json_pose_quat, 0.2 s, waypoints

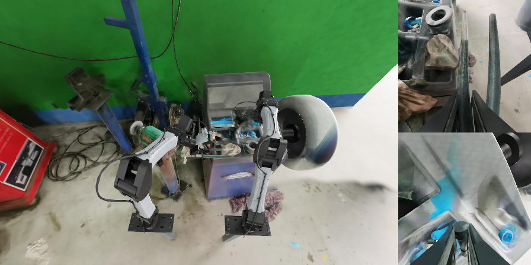R 540 -366 960, 39 -30 -87, -44 -89 11, 15. L 314 -34 979, 2 -79 -62, -100 -4 2, 17. Camera -120 -1 1676, 62 1 -79, 3 -100 0
{"right": {"position": [0.540, -0.366, 0.960], "rotation": [0.110, 0.944, -0.209, 0.229], "gripper": 0.015}, "left": {"position": [0.314, -0.034, 0.979], "rotation": [0.309, 0.650, -0.621, 0.311], "gripper": 0.017}}

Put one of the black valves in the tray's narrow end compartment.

{"right": {"position": [0.544, -0.400, 0.936], "rotation": [0.127, 0.963, -0.094, 0.216], "gripper": 0.000}, "left": {"gripper": 0.001}}
